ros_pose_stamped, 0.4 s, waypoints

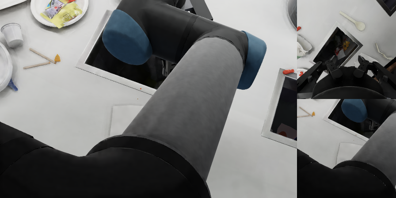R 395 137 105, 0 0 -100, -73 -68 0, 78. Camera 7 -15 802, 37 17 -91, 43 -91 0
pose: {position: {x: 0.3953, y: 0.1368, z: 0.1052}, orientation: {x: 0.918, y: -0.398, z: 0.000, w: 0.002}}
gripper: {position: 0.0777}

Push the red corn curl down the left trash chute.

pose: {position: {x: 0.3960, y: 0.1360, z: 0.1123}, orientation: {x: 0.917, y: -0.399, z: -0.001, w: 0.000}}
gripper: {position: 0.0849}
